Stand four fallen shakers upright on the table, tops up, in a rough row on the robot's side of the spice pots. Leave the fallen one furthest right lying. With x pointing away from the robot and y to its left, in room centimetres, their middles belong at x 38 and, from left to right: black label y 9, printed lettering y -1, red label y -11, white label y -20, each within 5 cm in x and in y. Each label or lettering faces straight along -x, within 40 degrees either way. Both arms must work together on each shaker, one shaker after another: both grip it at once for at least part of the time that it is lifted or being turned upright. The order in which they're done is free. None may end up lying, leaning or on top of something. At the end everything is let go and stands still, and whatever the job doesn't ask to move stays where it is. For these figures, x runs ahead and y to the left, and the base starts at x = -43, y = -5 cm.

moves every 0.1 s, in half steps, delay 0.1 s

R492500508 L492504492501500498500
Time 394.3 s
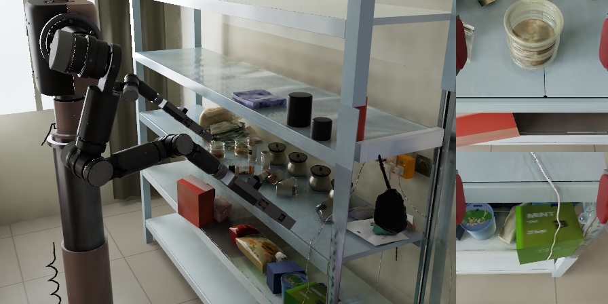C520 R536685620568566531541501409105e413623560 L469684818568566532543501410105e342621762 E500548

R488498512501498498500 L495500482501502492500
R486498516502496495500e494496469 L492504479505502489500
R485500513503494493500e495494456 L489504480506502487500
R484504512501492492500 L490504478505504485500
R485502513502492495500 L488506482506504485500
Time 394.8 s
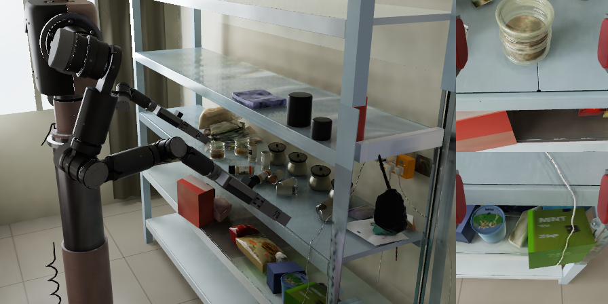C520 R532685626569563536545502411106e410622556 L466686814574558533541501409105e335623754 E500548

R485502513502494495500e491494476 L488506482506502485500
R485500513503494493500 L488504482505502483500
R483500514503492493500 L488504482505502483500
R485502515502492495500 L487508485505500485500
R485502513502492495500 L489508484505502485500
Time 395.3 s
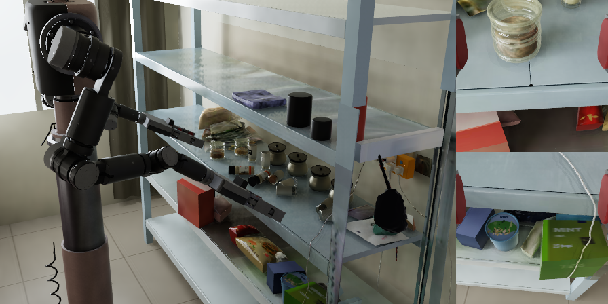C520 R528684631570557543551503414106e406621553 L461689809583545534538502407105e331622740 E500548

R485500515503494493500 L491506485505502485500
R485502513505494494500 L491504490505500483500
R483502514504492495500e486496496 L492506488505500483500
R484504512502492495500 L492506488505502485500
R485502515505494494500 L495506487505502485500
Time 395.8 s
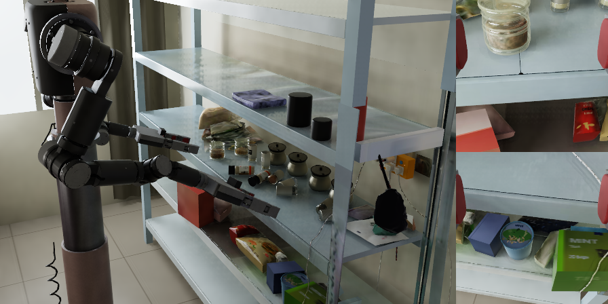C520 R524684636570551551557503418106e401621553 L457693804589531534535502406105e336620735 E500548

R485502515504494495500 L496508489505502483500
R485502515504492495500e491498500 L498508490506502483500
R485502515502492495500 L502506486504502486500
R491504505 L506502496504502491500
R490502507503498497500 L505504498505502489500e521520540
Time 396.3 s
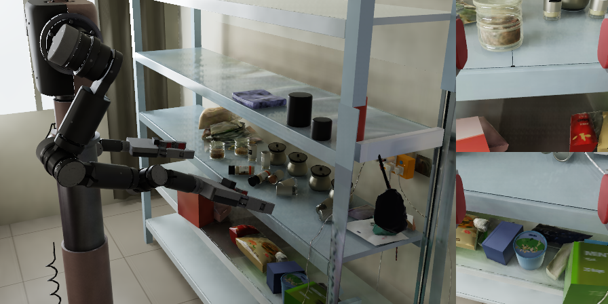C520 R520683641568545557563503422106e398621554 L453697800592518534534502406105e344622749 E500548

R485500513 L503504488506502487500
R490506507 L506510487506504487500
R490504509501498498500e510544463 L504512491505502485500e488556512
R484504517e509544469 L499512487503502488500
R489508510 L504510486503504488500
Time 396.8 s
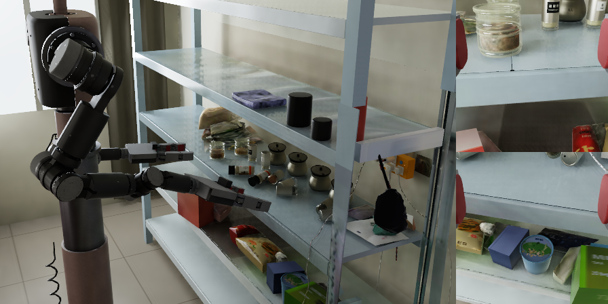C520 R517683644569543559563504423106e397629550 L452698799594508533533503406105e345632755 E500548

R491504511 L503510493505502485500e496552514
R486504516 L500512489505502489500
R491504511 L505510489505502489500
R489504510 L504510491505502485500e502552514
R486502518 L499514487504502486500e502552514
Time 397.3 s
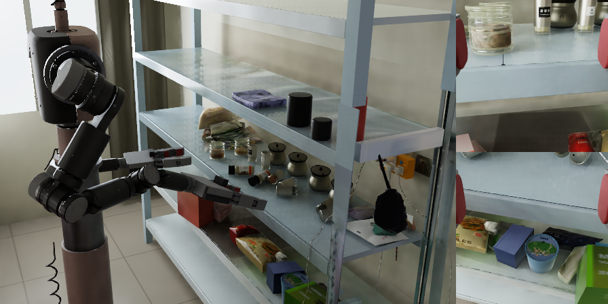C520 R514683648569543559563504423106e399641545 L450702796595498531532503405105e343644756 E500548

R484502521 L498518484503502488500
R490502513 L505502483502502490500
R495502506 L511486481501504492500
R496500505 L512476479501506492500
R496500505 L512476479501506492500
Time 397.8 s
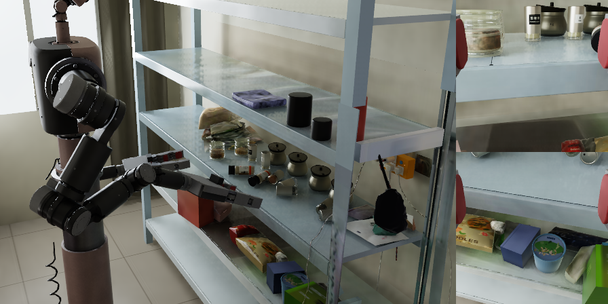C520 R511683651568543559564504423106e401649546 L449703792595491528529503404105e342653756 E500548

R497502503 L511476481501506492500
R497502503e511500494 L511476481501506492500
R496502505e512500492 L511476481503506493500
L508482486502504495500
R499500502 L508482488501502494500
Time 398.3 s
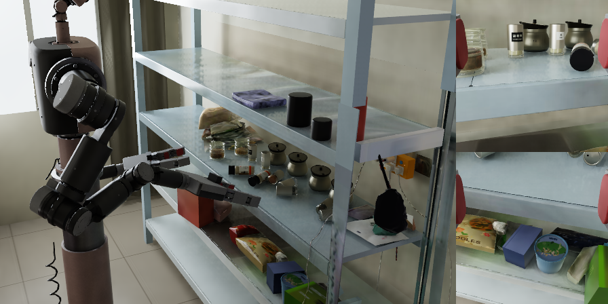C520 R509683653568543559564504423106e401649546 L451697786596486523524503403105e342653757 E500548

R497500503 L507478484501504494500
R496502505 L508476482501506494500
R498502504 L508474482501504494500
R497500503e511502496 L508474482501504494500
R497500503e511502494 L507474484501506494500
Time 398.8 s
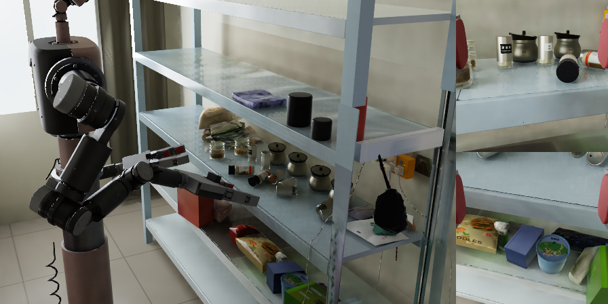C520 R508683654568543559564504423106e401650547 L451693782596482519520503402105e341653758 E500548

R496502505 L507474484500506496500
R497502503 L507478484500504496500e456502520
R498502504 L505476485500504496500e455500522
R498500505 L505476478499506497500e458500516
R496500505 L506474481501504498500e461498513
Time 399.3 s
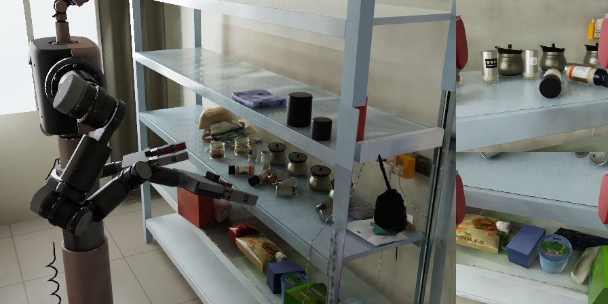C520 R507683655568543559564504423106e401650547 L451688777597478513514503401105e334653761 E500548

R497502503 L505472483500504496500
R497502503e511502494 L505476483500506496500
R496502505e513502495 L506476481499506497500
R496500505 L506476481499504497500
L505482489
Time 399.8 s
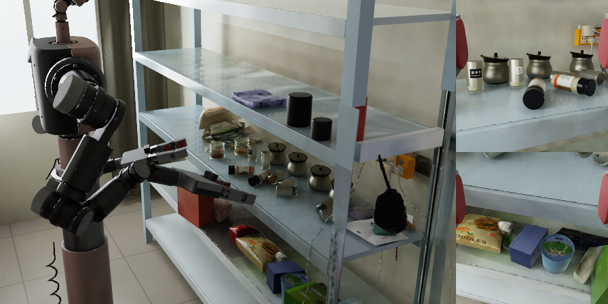C520 R506683657568543559564504423106e402650547 L451683772597477509510503401105e325652764 E500548

R493500510 L504492486500502500500
R486500518 L503494477
R483500519 L501494474498502504500
R486500518 L500494476499504506500
R485500519 L499494478499504506500
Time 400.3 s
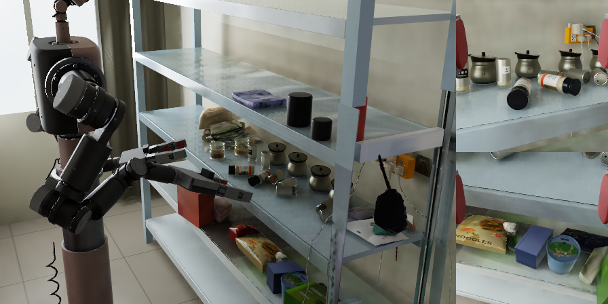C520 R503682660568543559564504423106e400651551 L451682765598480506506503400105e320651764 E500548

R485500519 L502496477499504508500
R483500519 L500494476499504506500
R483502519 L500494476499504506500
R485502519 L502494477499504506500
R486500518 L499494478499504506500
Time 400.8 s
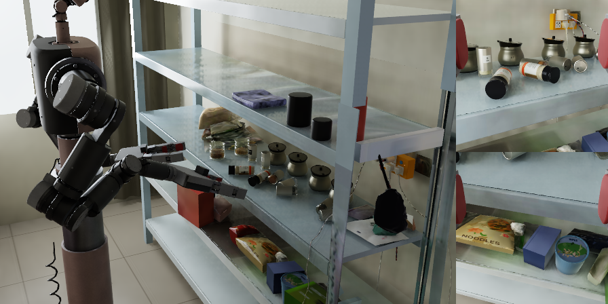C520 R498682666568543559564504423106e397651556 L450682757599487501501503400105e310648765 E500548

R484500517 L500494476499504508500e473492488
R486500518 L501494478499502506500e473492486
R487502514 L501494483499502506500
R488502512 L502494481499504506500
R490500513e478496521 L502494486499504506500
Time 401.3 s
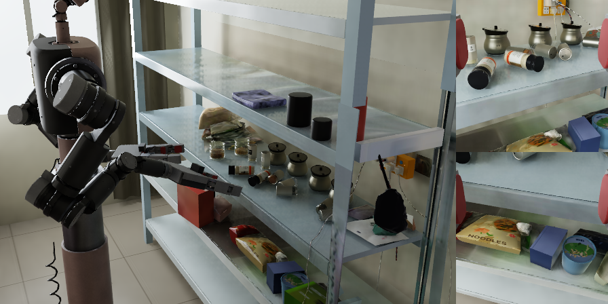C520 R495681670569543559564503423106e393651560 L449682751600495497497504400105e302646764 E500548

R491500511e475496522 L504494486499504506500
R491502509 L503492488499504506500
R492504508 L502492490499504506500
R492502508 L502492490499502506500
R492502508 L504494491499502506500
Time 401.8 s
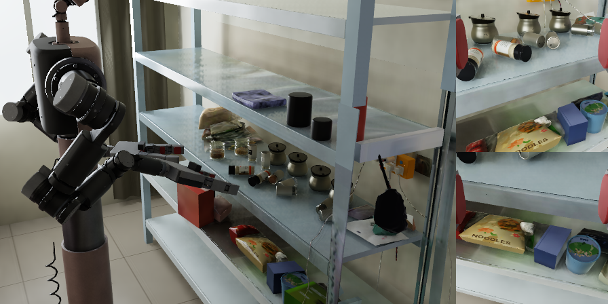C520 R492681673569543559564503423106e389650564 L448682746600504492492504400105e297643763 E500548

R494502508e479494517 L505492493499504506500
R495502507e477492518 L504492495499504506500
L504492500
R497502501 L505492498500502504500
R496500505 L504492495501504507500
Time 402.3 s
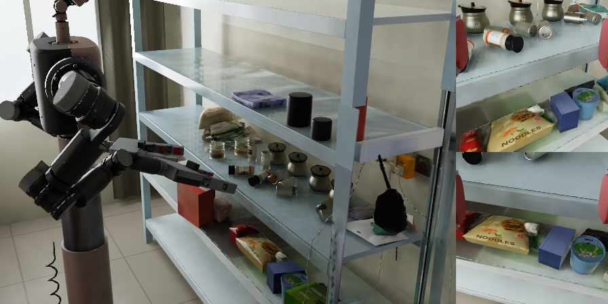C520 R491681675569543559564504423106e386649567 L448683744599511489488503401105e294641761 E500548

R497502503 L504490500
R497502501e484494511 L504492500499502502500
R497502503e484494512 L506494496500504504500
R497504503 L506492496499502506500e497502472
R497502503 L505490498499502506500e498502471
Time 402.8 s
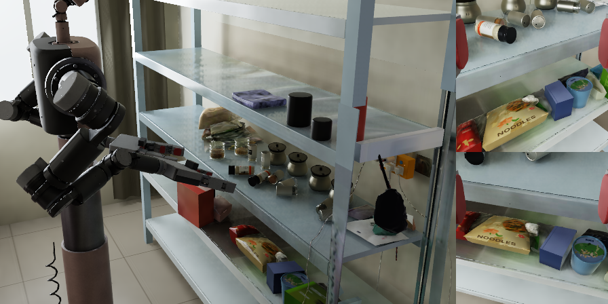C520 R490681676569543559564504423106e383648569 L447683743597517485485503401105e292640758 E500548

L505490502
R497504501 L506490501502502501500
R497504503 L506492496500504504500
R497502503 L504490500
R497502503 L504490500501502503500
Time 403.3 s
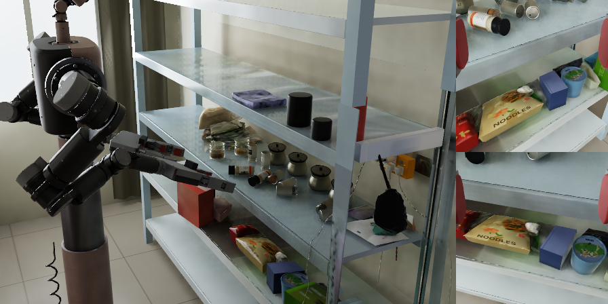C520 R490681677569543559564503423106e383648570 L447683742596522483482502402105e291640753 E500548

R497502503 L506492496502502505500
L507490499
R497502503 L506490501499502502500e503504512
R497502503e492496508 L505492498500504504500e505504518
R497502501 L506492496
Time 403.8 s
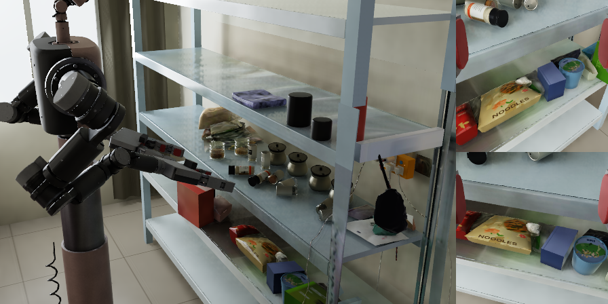C520 R489681678569543559564504423106e382648570 L447684742594528481480502402105e291641751 E500548

R497502503 L506492496499502502500
R497504503 L504492495
R497504503 L507488499
L507492499
L506492501
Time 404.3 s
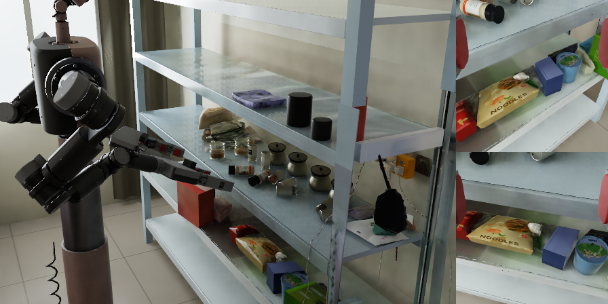C520 R488681678569543559564503423106e381647571 L447684741593530480478502402105e292641751 E500548

L506492501
L506492501
L506490501
L503494499
hold
hold
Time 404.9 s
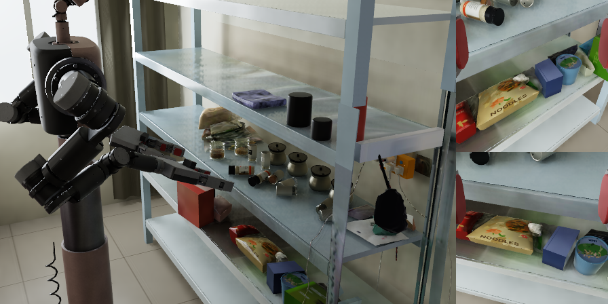C520 R488681678569543559564503423106e382647571 L447683741593530480479502402105e292641751 E500548

hold
B505498499
B509496500
B514494500
B516492500
B517492500
B517492500
B517492500
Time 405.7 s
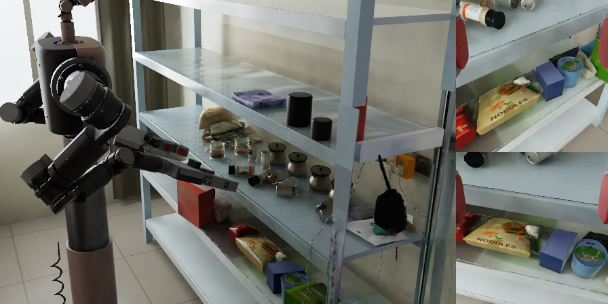C520 R493681678569543559564503423106e386647571 L452683741593530480479502402105e297641751 E500548

B517492500
B517492500
B517492500
B517492500
B517492500
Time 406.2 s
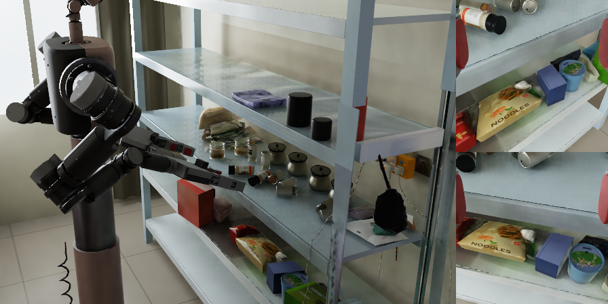C520 R499681678569543559564503423106e392647571 L458683741593530480479502402105e303641751 E500548

B517492500
B517492500
B517492500
B517492500
B517492500
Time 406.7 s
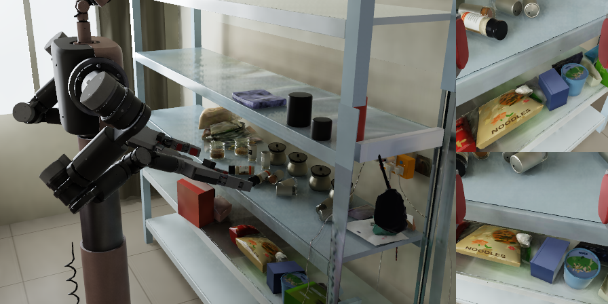C520 R505681678569543559564503423106e398647571 L464683741593530480479502402105e309641751 E500548

B517492500
B517492500
B517492500
B517492500
B517492500
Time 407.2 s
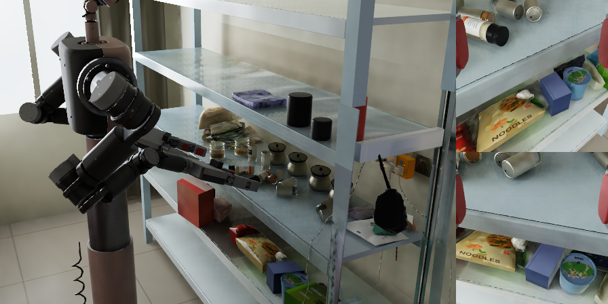C520 R511681678569543559564503423106e404647571 L470683741593530480479502402105e315641751 E500548

B517492500
B517492500
B517492500
B517492500
B517492500
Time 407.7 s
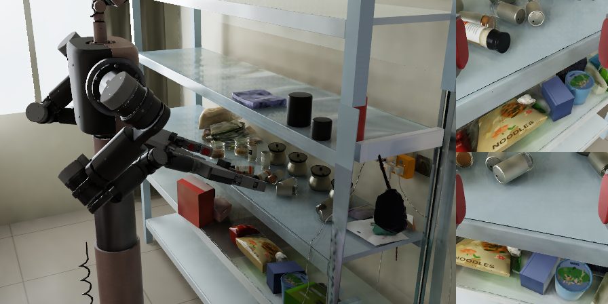C520 R517681678569543559564503423106e410647571 L476683741593530480479502402105e321641751 E500548

B517492500
B517492500
B517492500
B517492500
B517492500
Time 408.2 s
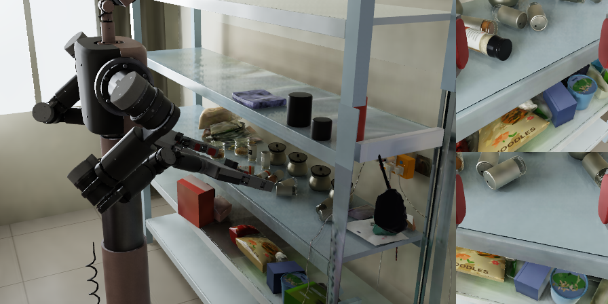C520 R523681678569543559564503423106e416647571 L482683741593530480479502402105e327641751 E500548

B517492500
B517492500
B517492500
B517492500
B517492500
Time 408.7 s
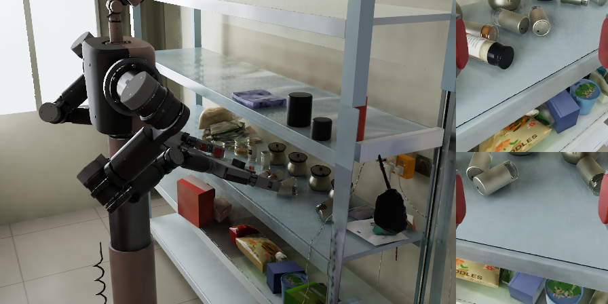C520 R529681678569543559564503423106e422647571 L488683741593530480479502402105e333641751 E500548

B517492500
B517492500
B517492500
B517492500
B517492500
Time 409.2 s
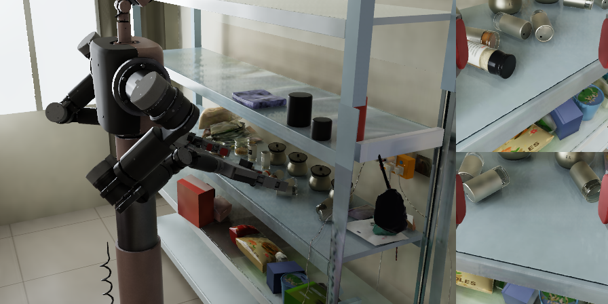C520 R535681678569543559564503423106e428647571 L494683741593530480479502402105e339641751 E500548

B517492500
B517492500
B517492500
B517492500
B517492500
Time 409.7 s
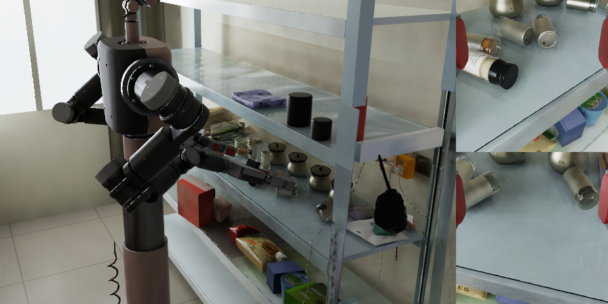C520 R541681678569543559564503423106e434647571 L500683741593530480479502402105e345641751 E500548

B517492500
B517492500
B517492500
B517492500
B517492500
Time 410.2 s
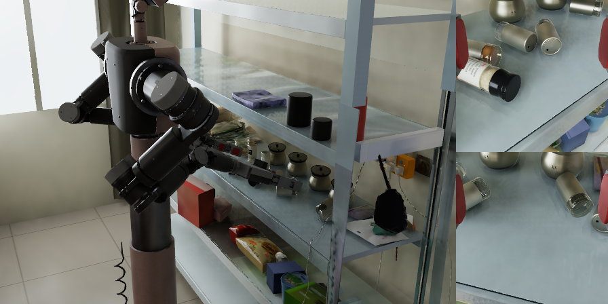C520 R547681678569543559564503423106e440647571 L506683741593530480479502402105e351641751 E500548

B517492500
B517492500
B517493500
B517493500
B517492500
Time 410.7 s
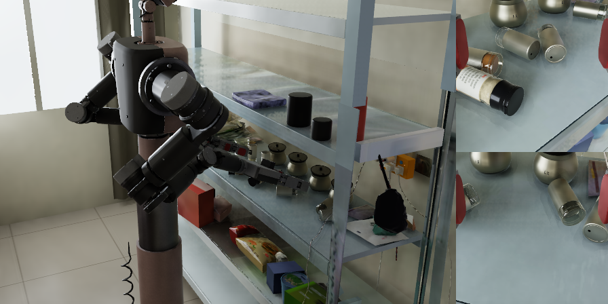C520 R553681678569543559564503423106e446647571 L512683741593530480479502402105e357641751 E500548

B517492500
B517492500
B517492500
B517492500
B517492500
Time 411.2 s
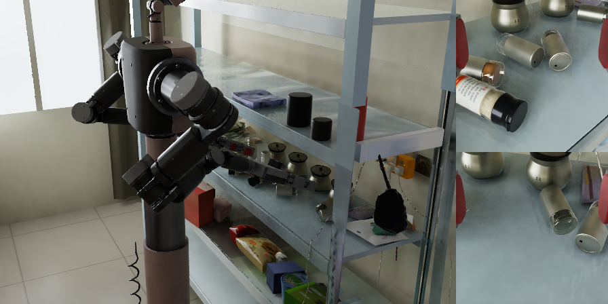C520 R559681679569543559564503423106e452647572 L518683741593530480479502402105e363641751 E500548

B517492500
B517492500
B517492500
B517492500
B517492500
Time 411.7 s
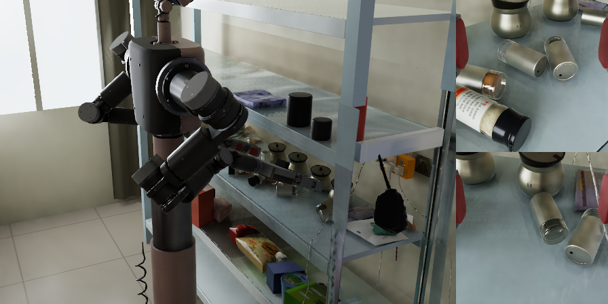C520 R565681679569543559564503423106e458647572 L524683741593530480479502402105e369641751 E500548

B517492500
B512494500
B508496500
hold
hold
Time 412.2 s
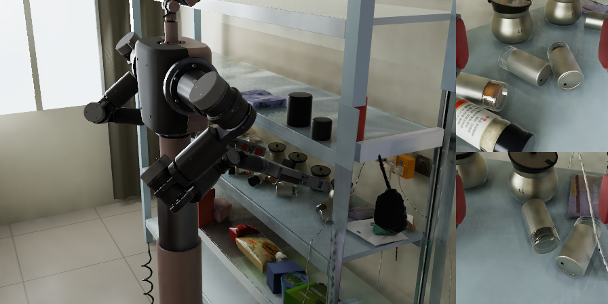C520 R570681679569543559564503423106e463647572 L529683741593530480479502402105e374641751 E500548

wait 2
R508508506496498500460
R515516511494496499460
R516516514494496499487
R513516510494498499491
R513514510494498499505
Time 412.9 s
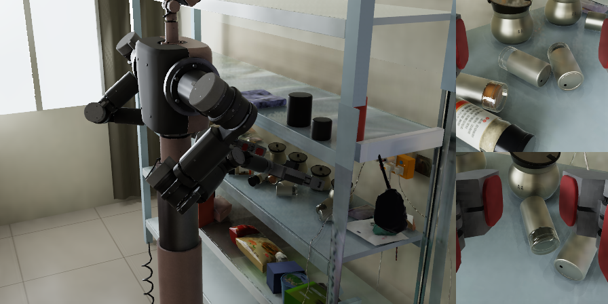C520 R573684681567545558566500425054e468649574 L529683741593530480478502402105e374641751 E500548

R514518513492496499500 Le498500514
R518518514492494499500 Le499500517
R516518514491494500500e548514506
R516516514490496498500e550514507
R513510510493496497500
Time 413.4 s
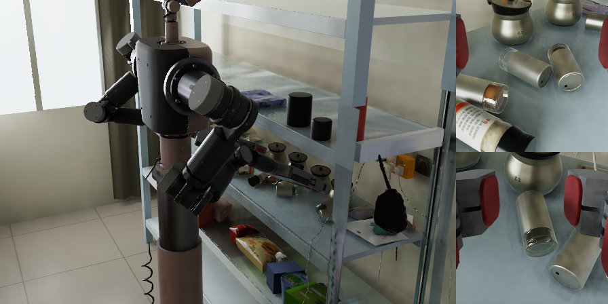C520 R577689684565550557568494427056e476651577 L529682741594529480478503402105e374641753 E500548

R513514510494496499500
R514518513491496500500
R514520513489494500500
R516516514492494499500e550506505
R518516513492496499500e554506502 Le500500515
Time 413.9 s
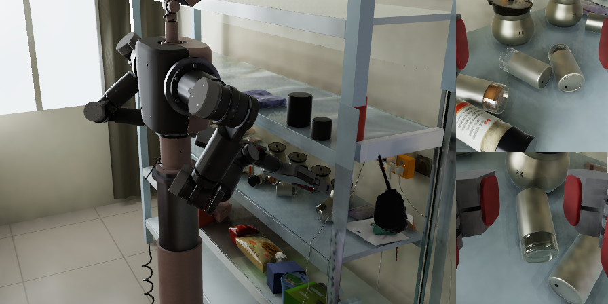C520 R580694687563554556572488431057e485653580 L529682741594529480479502402105e374641753 E500548

R513512510492496499500 Le500500515
R511512509494496499500
R513518510492494499500
R513520510494496499500
R513518510496498498500
